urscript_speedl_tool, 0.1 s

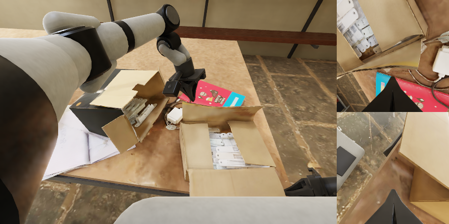R 347 518 175, -85 52 8, -31 -62 72, 0. L 84 369 430, 32 93 -19, -79 37 49, 0. Base. Camera 553, 0 71 70, 100 0 0

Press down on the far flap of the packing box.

speedl(in_tool([0.048, 0.029, 0.088, -0.04, 0.05, 0.00]), a=5) # right
rq_move(255) # right
speedl(in_tool([0.164, -0.097, 0.146, 0.16, 0.16, 0.11]), a=5) # left
rq_move(255) # left
set_base([0.000, 0.000, -0.01])
